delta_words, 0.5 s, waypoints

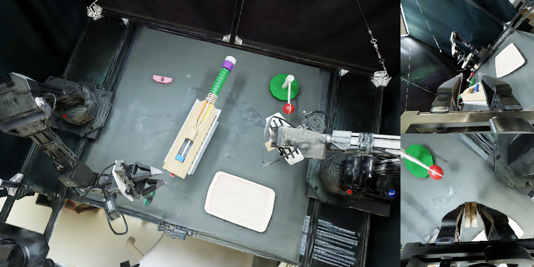R 265 821 191, 30 94 19, 41 5 -91, 28. L -113 738 64, 99 -16 2, 15 85 -50, 38. Camera 936, 0 97 25, 100 0 0

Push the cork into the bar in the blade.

R left 105 up 55 near 30 tipnear 2 ccw 6 tipleft 24 close 28 L right 12 up 51 away 9 tipnear 22 ccw 7 tipright 5 open 4
